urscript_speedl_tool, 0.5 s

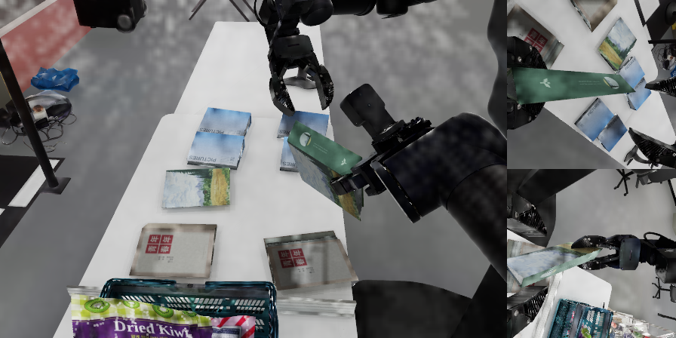R 113 425 721, 27 60 -75, -94 0 -34, 68. L 176 505 594, -24 73 64, 80 -23 56, 31. Camera 764, 0 63 78, 100 0 0

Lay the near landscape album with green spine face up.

speedl(in_tool([0.001, 0.000, 0.003, 0.00, 0.00, 0.00]), a=5) # right
rq_move(78) # right
speedl(in_tool([0.053, 0.064, 0.157, -0.03, 0.23, -0.99]), a=5) # left
rq_move(210) # left
